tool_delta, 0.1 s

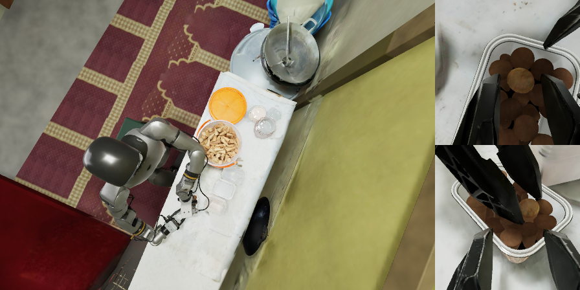R -168 984 -300, 67 44 59, 66 0 -75, 36. L -135 985 -278, 12 75 -65, -99 2 -16, 27. Camera 1035, 0 100 4, 100 0 0

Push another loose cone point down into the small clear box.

R500500500500500500499 L500500500500500500501
